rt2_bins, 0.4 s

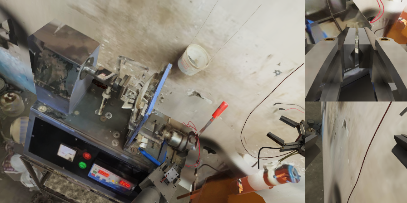R 250 -475 133, 92 0 -38, 14 -94 32, 82. L 373 -50 43, 3 -79 -61, -100 -4 0, 3. Camera 421 314 745, 22 -54 -81, -61 -72 31

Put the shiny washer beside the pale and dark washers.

0 128 128 128 128 128 128 3 129 127 127 128 129 128 176
